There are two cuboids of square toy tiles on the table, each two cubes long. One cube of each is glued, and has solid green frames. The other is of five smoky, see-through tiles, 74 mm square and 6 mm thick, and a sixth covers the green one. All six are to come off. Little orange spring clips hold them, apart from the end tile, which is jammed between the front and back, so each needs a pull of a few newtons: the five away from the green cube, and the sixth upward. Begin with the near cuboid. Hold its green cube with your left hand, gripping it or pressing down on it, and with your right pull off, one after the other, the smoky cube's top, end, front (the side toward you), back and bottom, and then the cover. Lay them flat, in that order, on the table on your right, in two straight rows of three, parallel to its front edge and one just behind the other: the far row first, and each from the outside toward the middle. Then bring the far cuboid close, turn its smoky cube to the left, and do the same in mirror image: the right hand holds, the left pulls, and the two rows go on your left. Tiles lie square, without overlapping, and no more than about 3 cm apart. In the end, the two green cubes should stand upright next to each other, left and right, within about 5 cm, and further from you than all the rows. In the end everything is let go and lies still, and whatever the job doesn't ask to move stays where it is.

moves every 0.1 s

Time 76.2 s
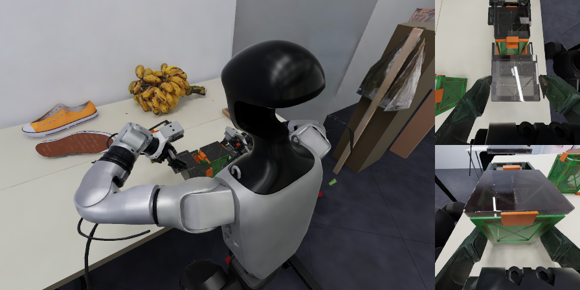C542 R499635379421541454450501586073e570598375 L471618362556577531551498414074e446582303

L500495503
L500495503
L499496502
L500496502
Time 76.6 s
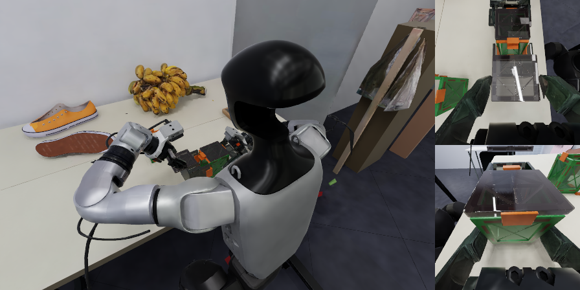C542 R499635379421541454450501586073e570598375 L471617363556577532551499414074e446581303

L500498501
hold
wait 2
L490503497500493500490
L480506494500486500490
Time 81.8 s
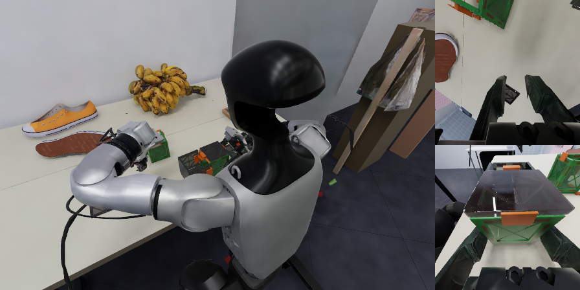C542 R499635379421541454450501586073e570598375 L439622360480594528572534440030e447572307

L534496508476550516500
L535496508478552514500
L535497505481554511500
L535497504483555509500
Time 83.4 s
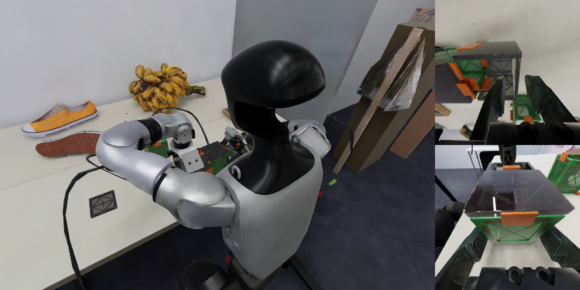C542 R499635379421541454450501586073e570598375 L474627363497600507413501450030e453568322

L499503502
L500502501
L500502501
hold
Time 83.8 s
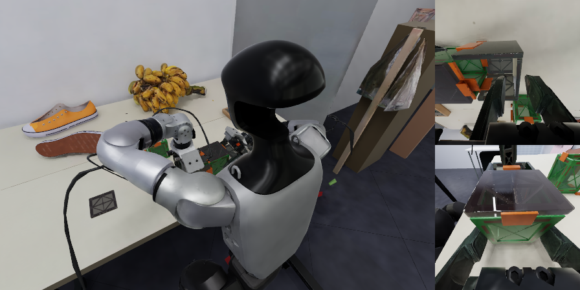C542 R499635379421541454450501586073e570598375 L474627364497600507413501451030e453568322

hold
hold
hold
hold
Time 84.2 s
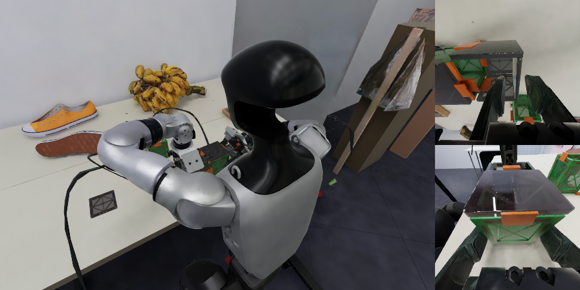C542 R499635379421541454450501586073e570598375 L474628364497600507413501450030e453568322

L500500500500500500469
L500500500500500500469
L500500500500500500484
L501500500500500500495
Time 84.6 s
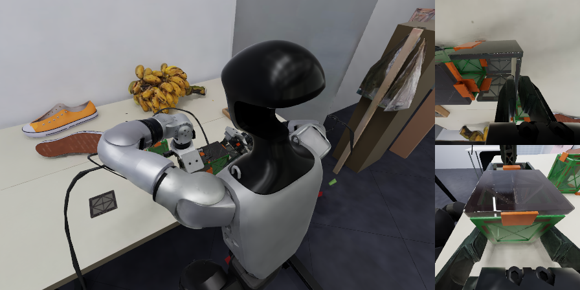C542 R499635379421541454450501586073e570598375 L474628364497600507413500450006e453568322

L501500500500500500495
L500500500500500500495
L494499496
L488498492
L485487490
L485477490
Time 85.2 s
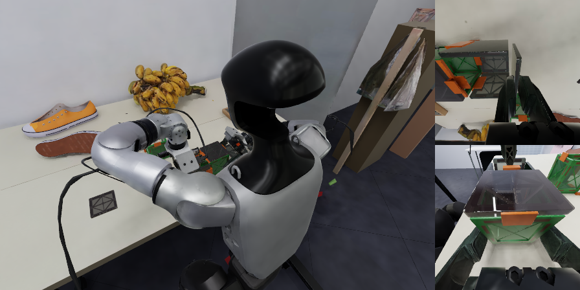C542 R499635379421541454450501586073e570598375 L469625362496600508413500450006e452567319

L492481495
L499490498
L501497500
L501497501
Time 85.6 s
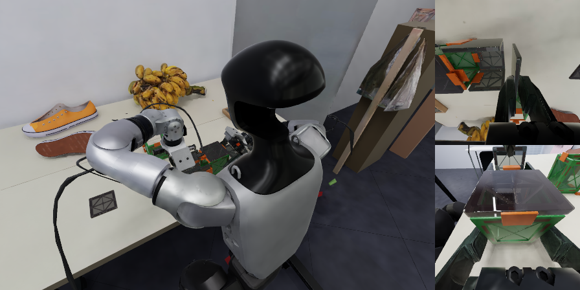C542 R499635379421541454450501586073e570598375 L468622361496600507413500450006e451565317

L500498501
L500498501
L500498501
hold
hold
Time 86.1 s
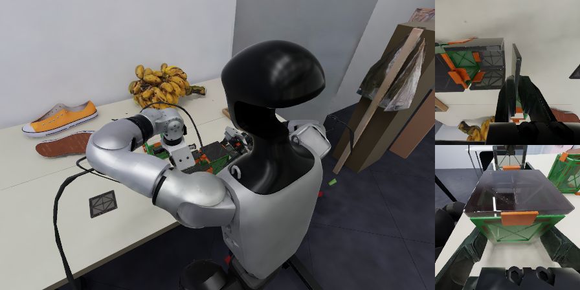C542 R499635379421541454450501586073e570598375 L468622361496600508413500450006e451565316

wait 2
L493500498504491497495
L487501496508483495495
L481502494513474492495
L479504494516470490495
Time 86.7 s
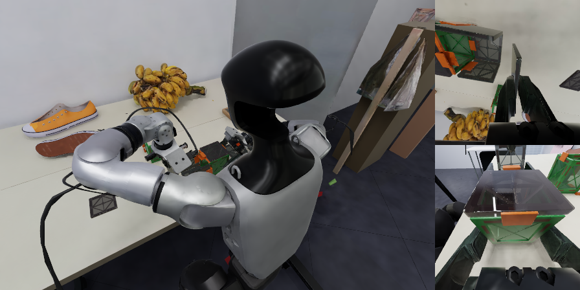C542 R499635379421541454450501586073e570598375 L462621359501598518428513431006e449565308

L476504494518467490495
L475504495519466491495
L475505495521467493495
L474505494522466495495
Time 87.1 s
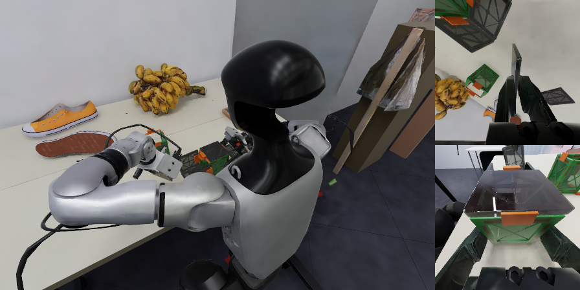C542 R499635379421541454450501586073e570598375 L452623356498591541467538413006e447568293

L472506493522467497495
L472508493522467498495
L471510492522466499495
L470510490523466500495
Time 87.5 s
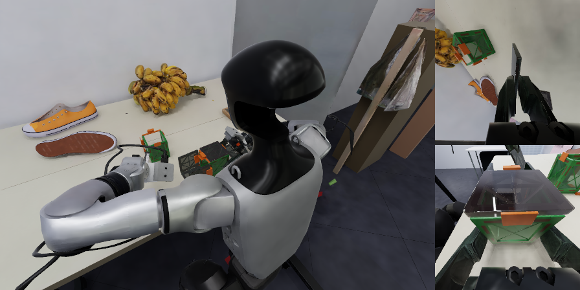C542 R499635379421541454450501586073e570598375 L441625354479577560504562422006e448570286

L470510489522467501495
L470510488520468502495
L479513491514477502495
L486514493510484502495
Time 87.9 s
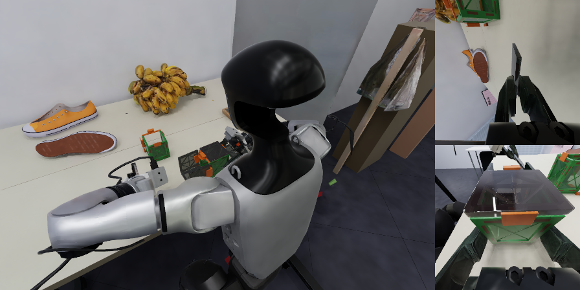C542 R499635379421541454450501586073e570598375 L432630350457563564529577443006e447575288

L493517496505493501495
L496519498502497501495
L500512500
L502507499
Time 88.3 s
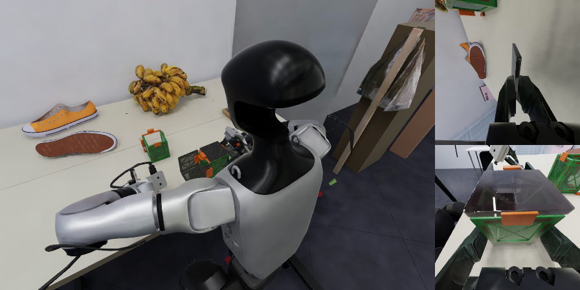C542 R499635379421541454450501586073e570598375 L430634350452560564531580448006e447578290

L502504497
L503504498
L506506494499501500525
L507506489499501500525
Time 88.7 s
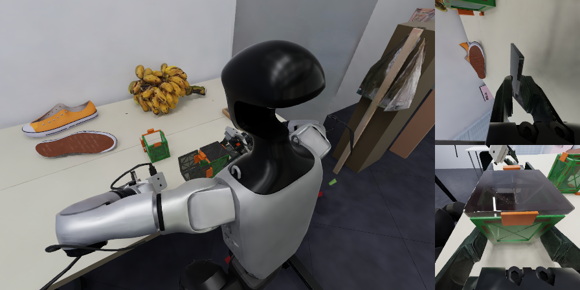C542 R499635379421541454450501586073e570598375 L431635349452561564531579448019e447579289

L510506488499501500517
L509504489
L509504488
L509505487
